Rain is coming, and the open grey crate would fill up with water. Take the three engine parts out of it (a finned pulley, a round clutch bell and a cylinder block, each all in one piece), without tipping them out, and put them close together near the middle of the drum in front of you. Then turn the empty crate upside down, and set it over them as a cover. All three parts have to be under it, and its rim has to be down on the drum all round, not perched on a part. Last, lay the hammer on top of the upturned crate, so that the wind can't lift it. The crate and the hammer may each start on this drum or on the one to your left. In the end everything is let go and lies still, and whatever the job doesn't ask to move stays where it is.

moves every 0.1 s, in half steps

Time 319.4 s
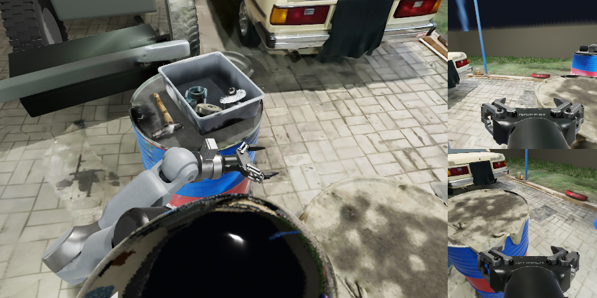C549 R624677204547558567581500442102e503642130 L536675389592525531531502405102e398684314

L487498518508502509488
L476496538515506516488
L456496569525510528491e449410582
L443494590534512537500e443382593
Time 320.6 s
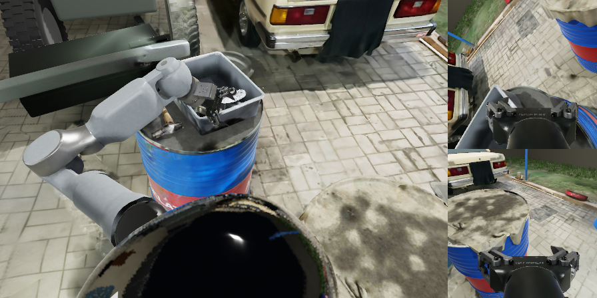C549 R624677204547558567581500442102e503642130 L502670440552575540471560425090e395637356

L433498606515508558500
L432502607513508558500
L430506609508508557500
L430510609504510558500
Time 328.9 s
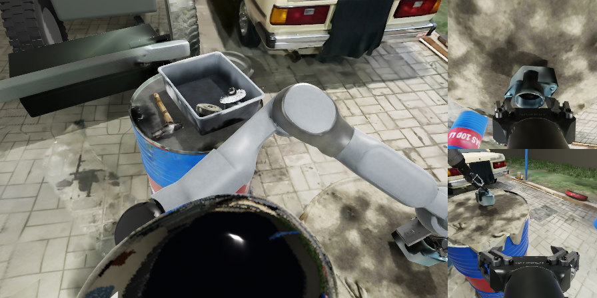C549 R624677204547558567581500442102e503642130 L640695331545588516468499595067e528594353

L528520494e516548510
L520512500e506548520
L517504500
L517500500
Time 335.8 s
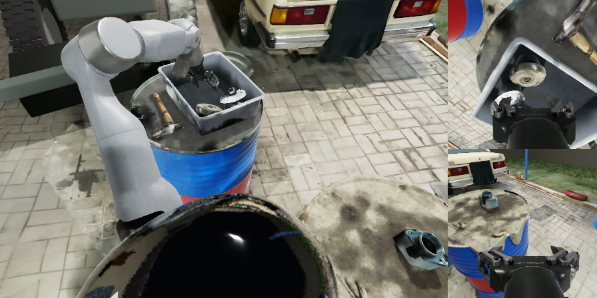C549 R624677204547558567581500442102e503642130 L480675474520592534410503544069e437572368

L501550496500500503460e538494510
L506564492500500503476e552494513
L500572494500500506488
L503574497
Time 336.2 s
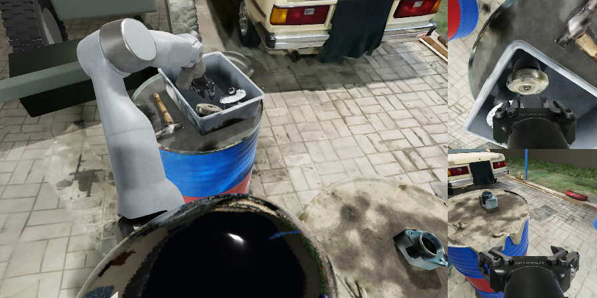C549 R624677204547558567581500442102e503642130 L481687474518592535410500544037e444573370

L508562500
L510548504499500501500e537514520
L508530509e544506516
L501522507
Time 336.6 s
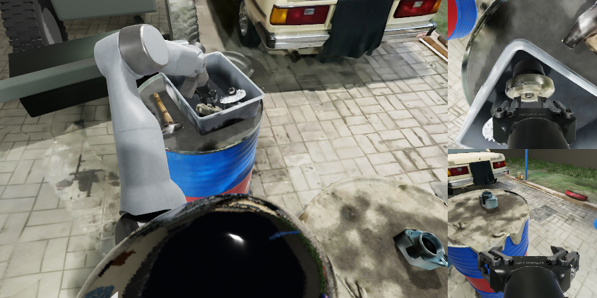C549 R624677204547558567581500442102e503642130 L482695476517592535410500544036e448576374

L501516501
L499512496
L499510493
L497510492
L497510492
L497510492
L499508493
L499508493
L499508493
L497508492
L497508492
L499508493
L499508493
L497506492497500500490
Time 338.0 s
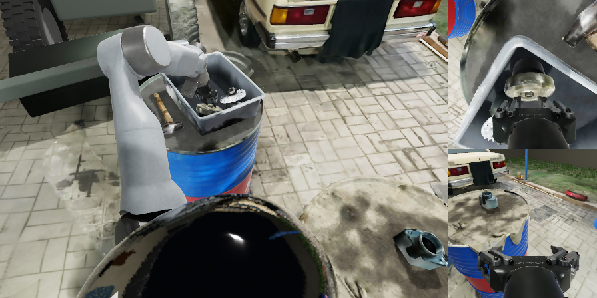C549 R624677204547558567581500442102e503642130 L483696477517592536410500544035e449577375

L496506490497500500490
L496506490497500500492
L499506490e510494499
L499506490e510494499
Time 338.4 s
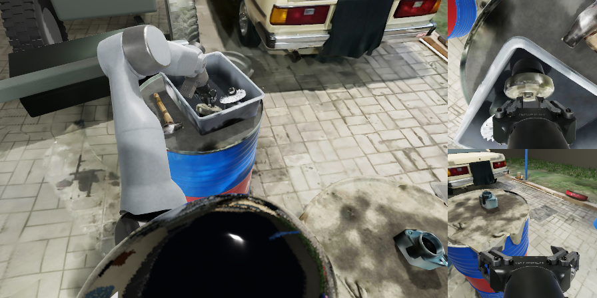C549 R624677204547558567581500442102e503642130 L482696477517592536410500544026e449576375

L499508490
L499508490
L500506492
L500506492
L499508490
L499508490
L500506492
L500506492
L499508490
L499508490
L500506492499502501474
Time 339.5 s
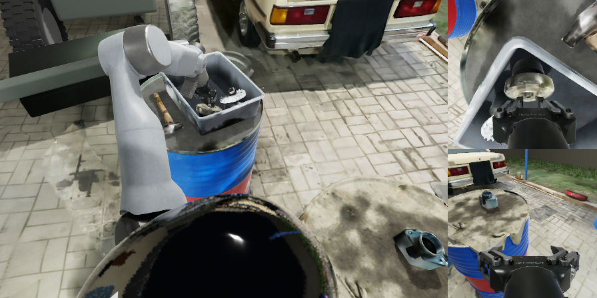C549 R624677204547558567581500442102e503642130 L482696476517592536410500544023e450576375

L500506492499502501474
L497506492499500501481
L496506493499500501481
L496506493499500501481
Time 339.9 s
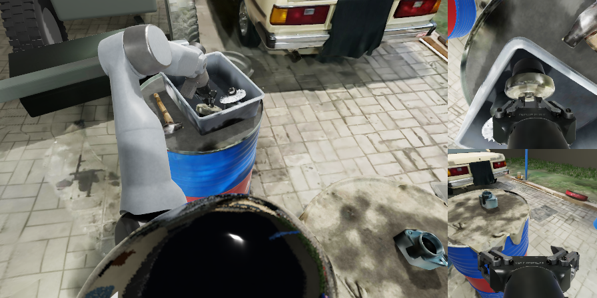C549 R624677204547558567581500442102e503642130 L483696476517592536410500544020e450576374

L497494497
L497484500
L496476501
L497468508e524482490
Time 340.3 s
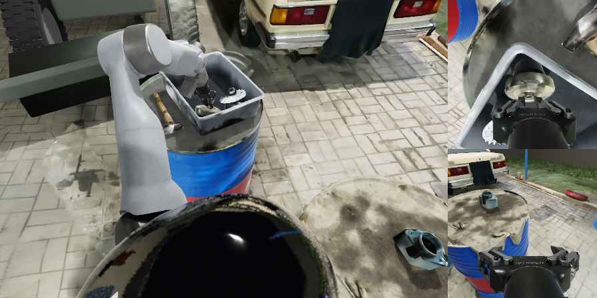C549 R624677204547558567581500442102e503642130 L482696474517593533410501544020e450575374

L500450514e530472485
L506432520507502499490
L511408525508502497490
L513392527508502497490
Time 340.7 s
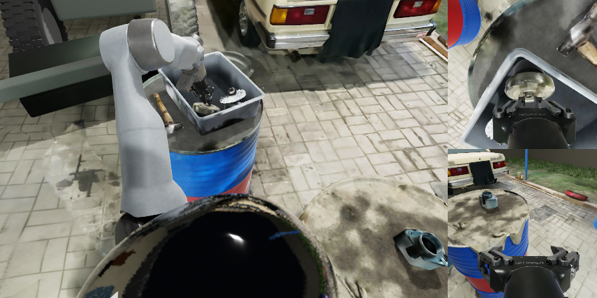C549 R624677204547558567581500442102e503642130 L480688471516594530410501544020e454570370

L508376531511500497490e531454463
L507366533511500497490e537454461
L506376531511502500490
L506390531511502500490
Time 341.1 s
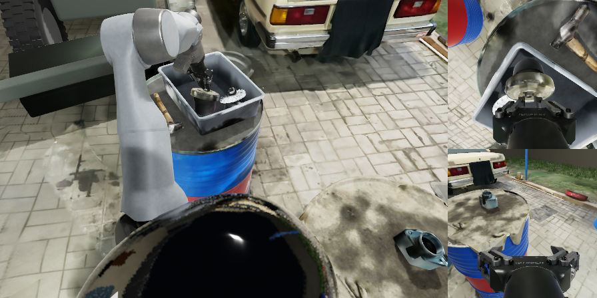C549 R624677204547558567581500442102e503642130 L479671472516594530410501543020e458563365

L508408528510502499490e533476476
L511416528511502497490e543480480
L508440528511502500490
L508458525510502499490
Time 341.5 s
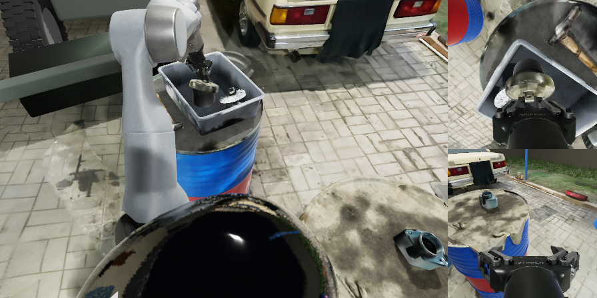C549 R624677204547558567581500442102e503642130 L479663473516594531410501543020e463561362

L513466521508502497490
L513466521508502497490
L511464523510502499490
L511464523510502499490
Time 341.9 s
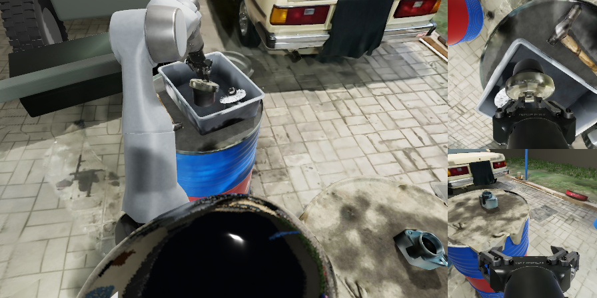C549 R624677204547558567581500442102e503642130 L479662474516593532410501544020e463561362

L510470518507502499490
L507482510
L503494503
L501496501
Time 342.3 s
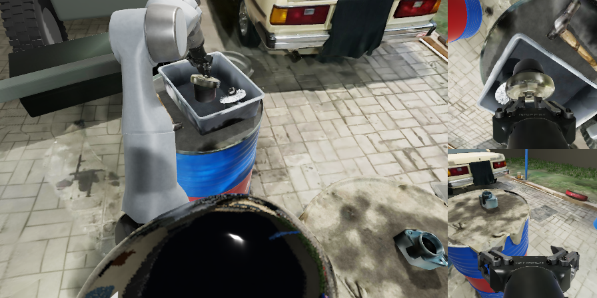C549 R624677204547558567581500442102e503642130 L480659475517593534410500544020e463560362

hold
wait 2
L514500489
L526500475500504500490
L544504456499508499490
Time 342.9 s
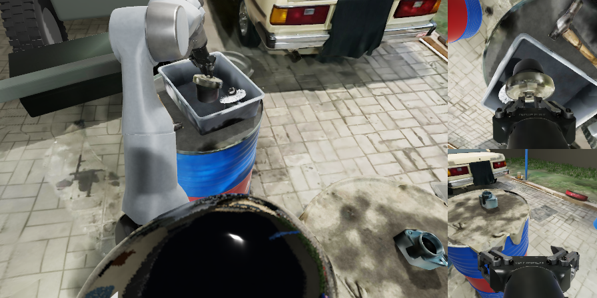C549 R624677204547558567581500442102e503642130 L484658473517592535411500546020e465558359

L550508445499510499490e550474465
L562510430497512500490e561470454
L565514418497512503490
L568518410499512501490
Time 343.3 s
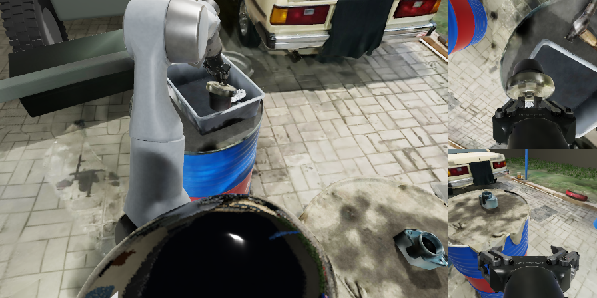C549 R624677204547558567581500442102e503642130 L495658461520592534415499552020e473553351

L577516407497514500490
L580514407497514500490
L578514408497514500490
L577514407497514500490
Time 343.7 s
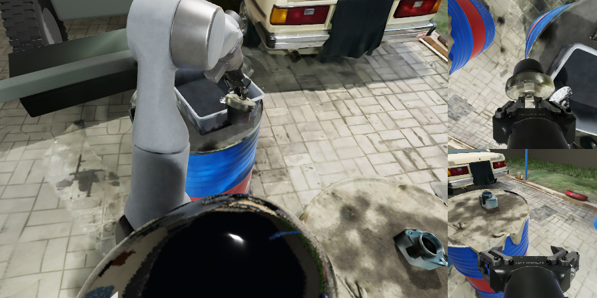C549 R624677204547558567581500442102e503642130 L515659441524592531422499562020e478547338

L575514408497514500490
L575514408497514500490e480484466
L574514410497514500490e465484476
L577512404496514499490
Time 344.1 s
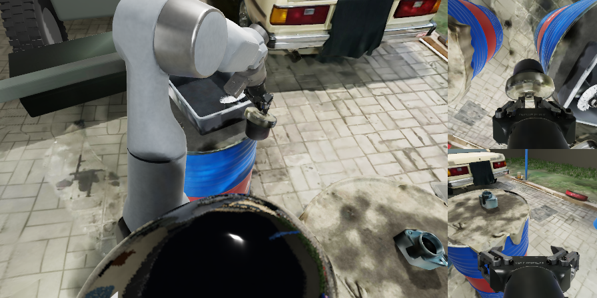C549 R624677204547558567581500442102e503642130 L531661424527592528429500570020e477544331

L577514404497516500490
L574514407499516501490e470494493
L571514410499514501490e456496510
L575512403496516499490
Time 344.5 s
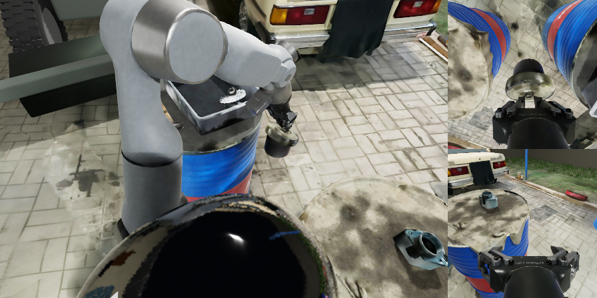C549 R624677204547558567581500442102e503642130 L545662408529592526435499576020e475543328

L578514403496516499490
L572516408500516500490e487502516
L570518408500516500490e479506535
L573514400496516499490
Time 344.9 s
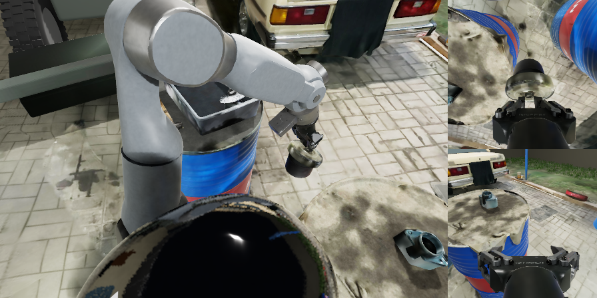C549 R624677204547558567581500442102e503642130 L560664390532592522444499583020e474543328

L577514401497516500490
L571516407499516501490e514512534
L571516410500516500490e505518554
L575512406497516497490
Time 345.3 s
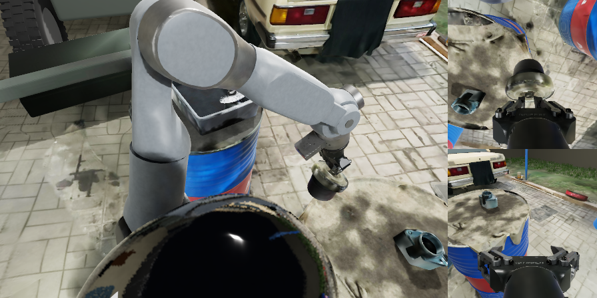C549 R624677204547558567581500442102e503642130 L577667367534592518455499590020e480545332

L575512403499516499490
L570514408500516500490e538522536
L571512410499516499490e535530555
L574512404496516499490
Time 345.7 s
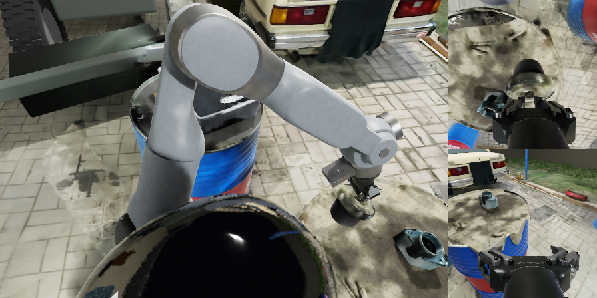C549 R624677204547558567581500442102e503642130 L590670351535593514465499594020e488548335

L577510404499516499490
L574510407499514499490e556536529
L572510411499514499490e556546545
L574510407497516497490
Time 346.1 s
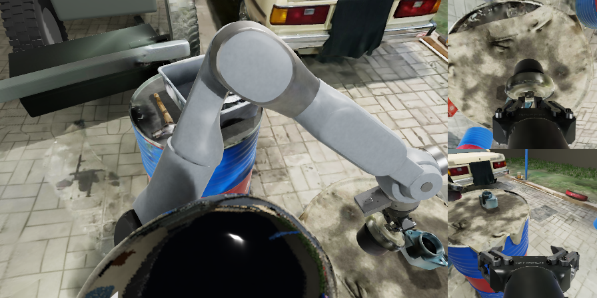C549 R624677204547558567581500442102e503642130 L606674329536593510477499597020e503555337

L575508406497516497490
L571508410499514499490e565550512
L571508415499514499490e566560524
L561522428497512497490
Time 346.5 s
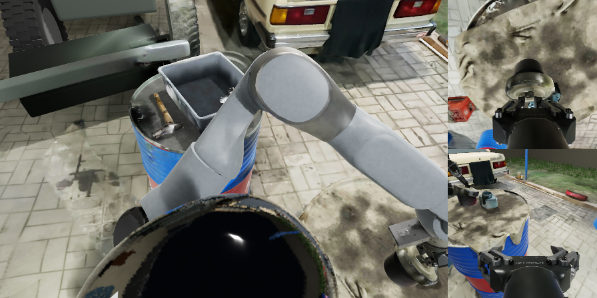C549 R624677204547558567581500442102e503642130 L620678310537593505488499599020e516565337

L550536442497510497490
L527558473e547572541
L514570489e538574547
L503564500
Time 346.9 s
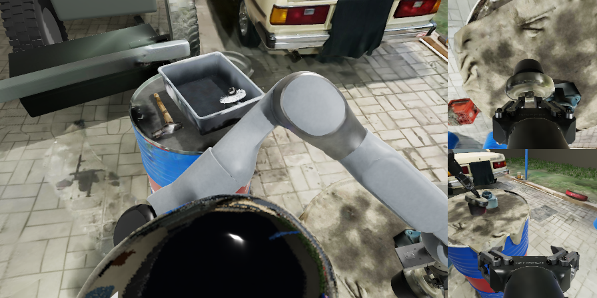C549 R624677204547558567581500442102e503642130 L625690303538592504491499600020e526577341

L501552501
L501536504e513552538
L497532506e510558547
L499522499
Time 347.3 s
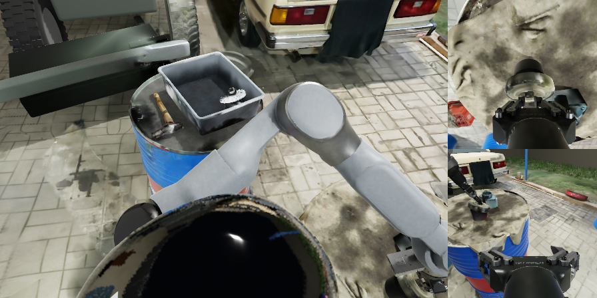C549 R624677204547558567581500442102e503642130 L625698304538592504491499600020e529586346

L499514496
L501504499e500528523
Le500524523
hold
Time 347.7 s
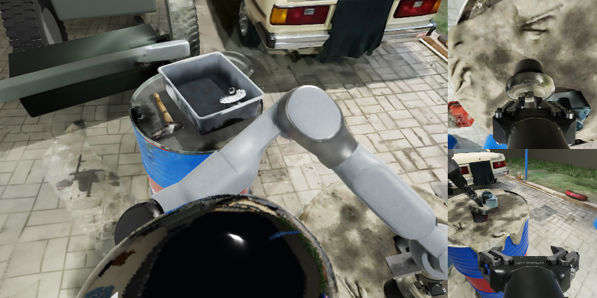C549 R624677204547558567581500442102e503642130 L625701303538592504491500600020e530590349

L500494503
L500496503
L500496503
hold
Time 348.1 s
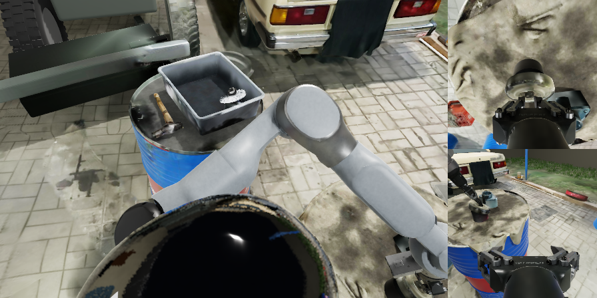C549 R624677204547558567581500442102e503642130 L625700304538592503491500600020e529591349

hold
hold
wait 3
L500500500500500500517
L500500500500500500517
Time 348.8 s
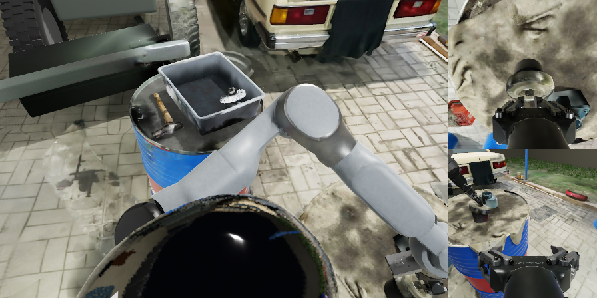C549 R624677204547558567581500442102e503642130 L625699304539592503491500600021e529591349

L499502501500500500514
L492514503
L492512503
L493508499
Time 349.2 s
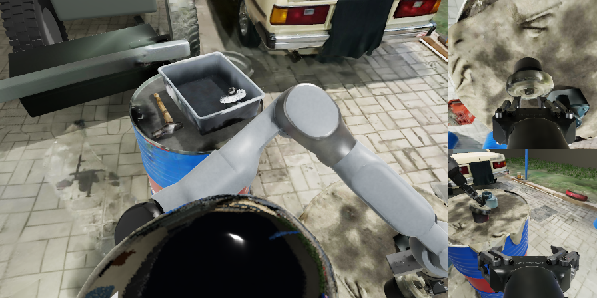C549 R624677204547558567581500442102e503642130 L626699304539592504491500600035e529590350

L496504499
L489484500
L482462499
L470444513500498497500
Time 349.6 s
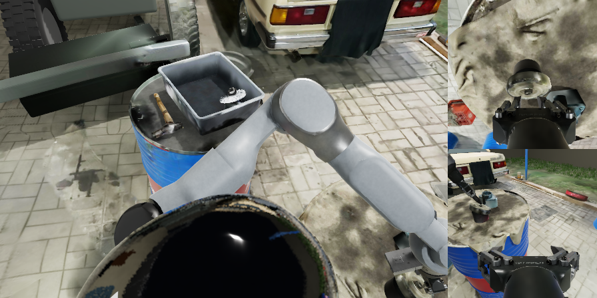C549 R624677204547558567581500442102e503642130 L623695304539592504490500599035e526588352

L460442525500496494500e449490554
L445458558500492489500e426502582
L435474573497490483500
L420482596497488480500
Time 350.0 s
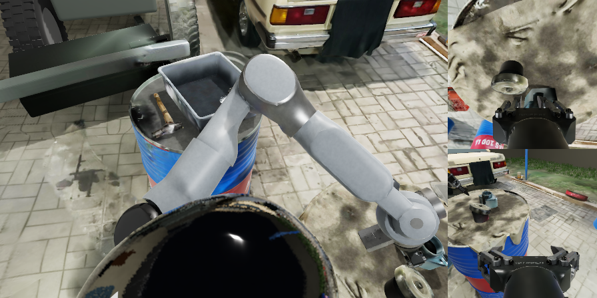C549 R624677204547558567581500442102e503642130 L613686319548587506482503598035e509587366

L413482603499488479500
L409484607499486479500
L411484603497486480500
L412484604497486480500
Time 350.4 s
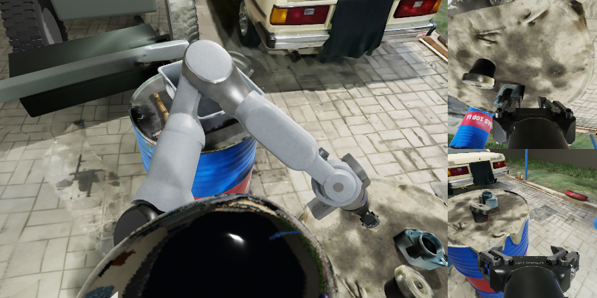C549 R624677204547558567581500442102e503642130 L596681343561578512472507596035e479591381

L415484604497486480500
L415488604497488483500
L416492609497490486500
L418494610499490487500
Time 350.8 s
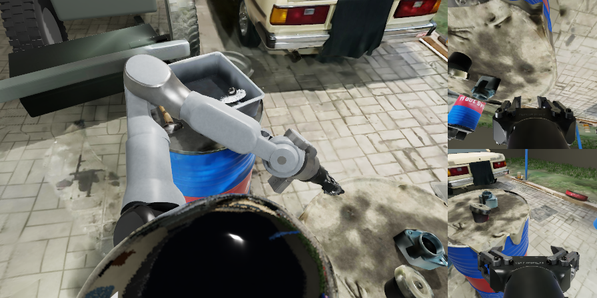C549 R624677204547558567581500442102e503642130 L581678364569571516466512593035e448602387

L418496613497490489500
L419498611497494492500
L422498617499494493500
L422498623497492492500
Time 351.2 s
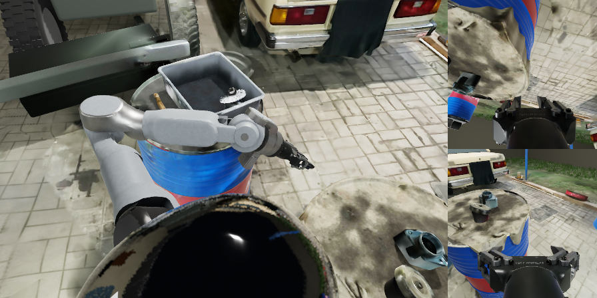C549 R624677204547558567581500442102e503642130 L562678390573566518463515592035e416629377

L420496624499490490500
L420496627500490492500
L420496627499492493500
L417498630497492492500
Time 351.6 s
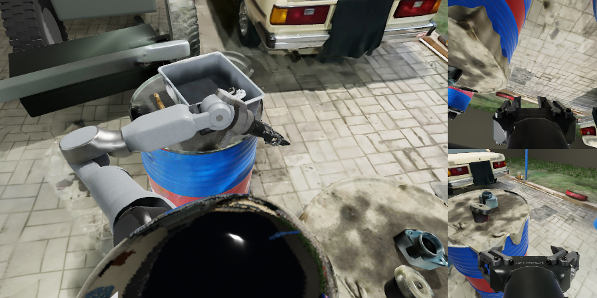C549 R624677204547558567581500442102e503642130 L547678413576562520461518590035e404644366

L413500631499490493500
L412500633499490493500
L413498631499490493500e484476490
L410500634499490493500e489462500
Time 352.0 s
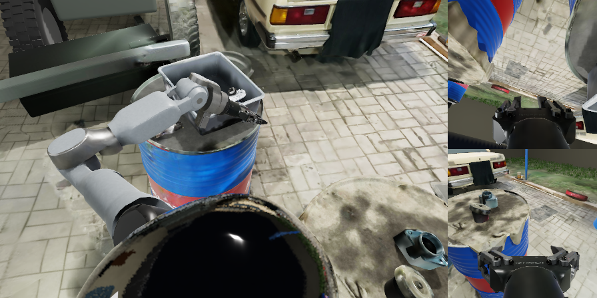C549 R624677204547558567581500442102e503642130 L532677435578558523459521589035e400644362

L410502631500490494500
L409502633499490493500
L410502631499490493500
L408500634500490494500e527462533
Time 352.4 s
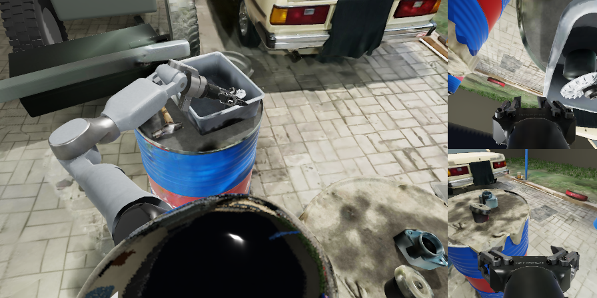C549 R624677204547558567581500442102e503642130 L514677462581553526457524587035e403638366

L406504633500490494500e535456541
L409502630499490493500
L408504626499490496500
L422506603500490497500
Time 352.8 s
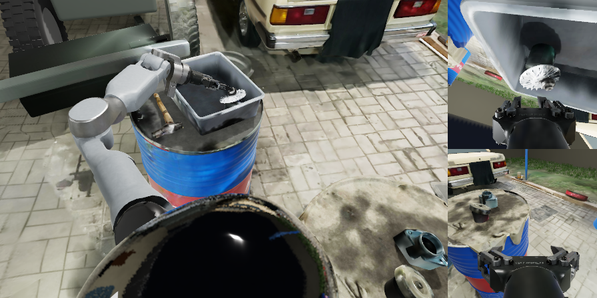C549 R624677204547558567581500442102e503642130 L499677485583549528455527585035e412630375

L436504580500490497500
L460506542500494500500
L479504518
L493502504
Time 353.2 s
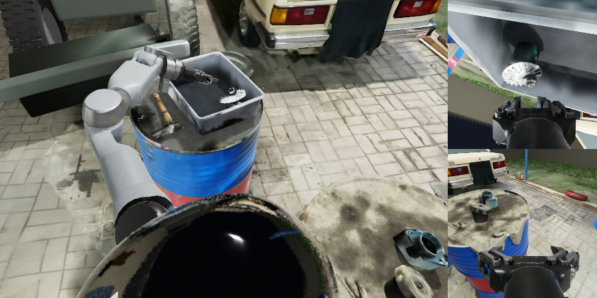C549 R624677204547558567581500442102e503642130 L493677492582548530453528584035e419627379

hold
hold
hold
hold
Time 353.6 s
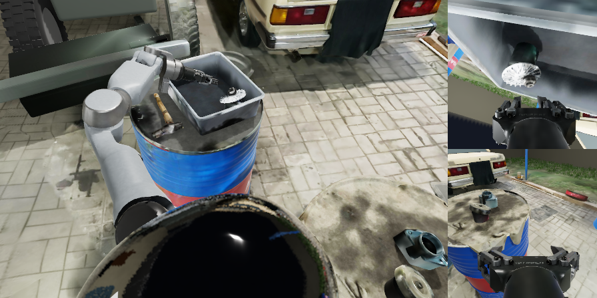C549 R624677204547558567581500442102e503642130 L493678492582548531453528584035e419626379

L508508503499498504520
L517518503496498507520
L533532499490498510514
L538544502489496514500
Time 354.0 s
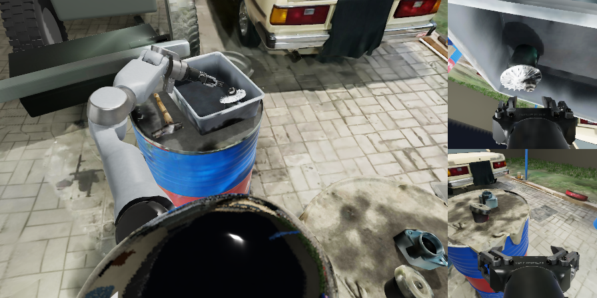C549 R624677204547558567581500442102e503642130 L497682493578554530449528581055e422625381

L541548504490496513500
L544548504491498511500
L532544507494498508500
L525532511
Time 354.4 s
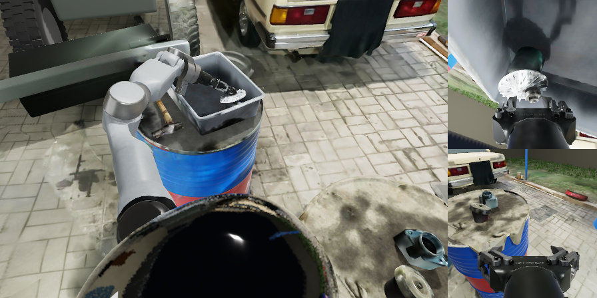C549 R624677204547558567581500442102e503642130 L506690494575560529446529579055e430624385

L514524511
L511520506
L503520500
L499518496497500506500
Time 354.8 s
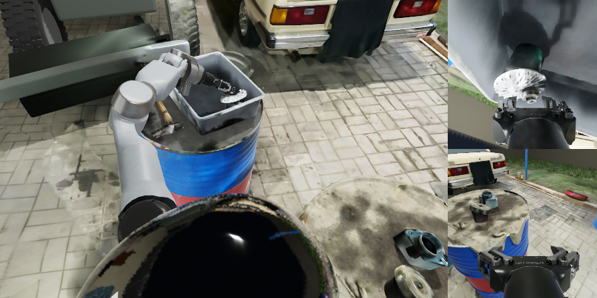C549 R624677204547558567581500442102e503642130 L508691497575559530446529579056e434624386

L496518493497500506500
L497518492497502506500
L499516490
L500516492
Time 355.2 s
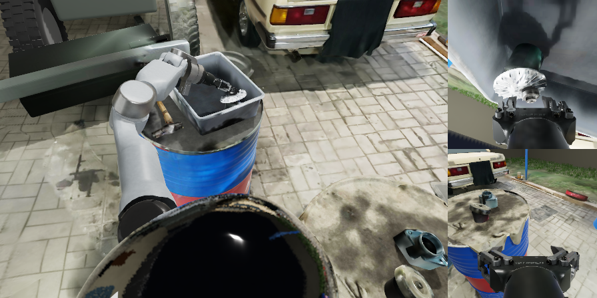C549 R624677204547558567581500442102e503642130 L508691497575559530446529579056e434624386

L499516493
L497516492
L497516492
L497516492
L497516492
L497516492
L497516492
L497516492489494500494
